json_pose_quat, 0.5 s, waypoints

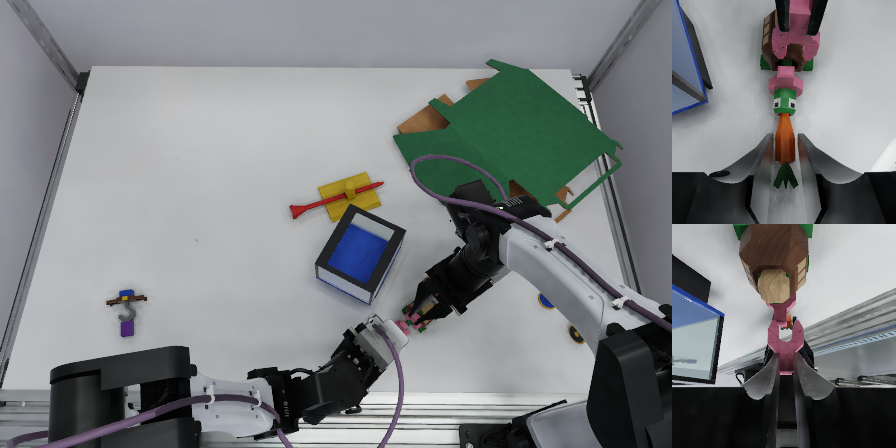R 197 -145 92, -20 29 -94, -81 -59 -1, 11. L 152 -81 30, 60 -67 -43, -75 -66 -1, 16. Camera 1 -7 860, 42 0 -91, 1 -100 0
{"right": {"position": [0.197, -0.145, 0.092], "rotation": [0.085, -0.877, 0.446, 0.157], "gripper": 0.011}, "left": {"position": [0.152, -0.081, 0.030], "rotation": [0.216, 0.771, -0.351, 0.486], "gripper": 0.016}}

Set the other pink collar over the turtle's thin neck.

{"right": {"position": [0.200, -0.140, 0.085], "rotation": [0.088, -0.882, 0.438, 0.150], "gripper": 0.000}, "left": {"rotation": [0.215, 0.771, -0.351, 0.486], "gripper": 0.000}}
